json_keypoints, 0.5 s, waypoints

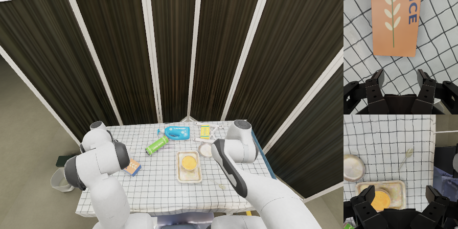R 330 -256 300, -1 2 -100, -100 4 1, 85. L 502 509 106, -1 1 -100, -86 50 2, 56. Camera -84 26 1127, 69 2 -72, 0 -100 -2
{"right": {"points": [331.4, -258.2, 420.3, 382.4, -257.9, 299.8, 277.6, -253.7, 301.0]}, "left": {"points": [503.4, 507.6, 225.7, 468.8, 528.0, 106.3, 534.7, 489.8, 105.0]}}

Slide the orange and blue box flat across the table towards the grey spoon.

{"left": {"points": [514.3, 520.0, 212.5, 481.2, 540.1, 92.7, 546.4, 500.5, 92.3]}}
